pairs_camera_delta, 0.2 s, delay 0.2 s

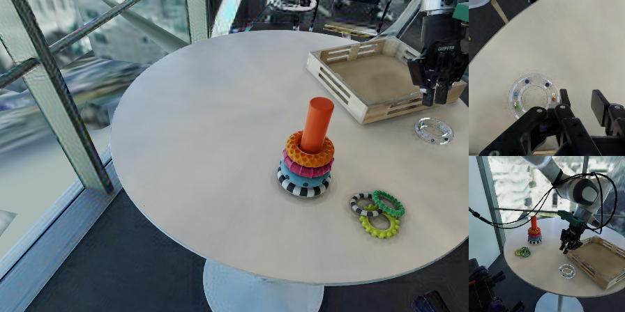R 420 -119 658, 8 94 33, -96 17 -23, 30. Camera 500, 0 -69 -72

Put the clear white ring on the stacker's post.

position x=+36 y=+11 z=+55 rotation rx=-2.9 ry=-6.8 rz=-12.4 grip=+58
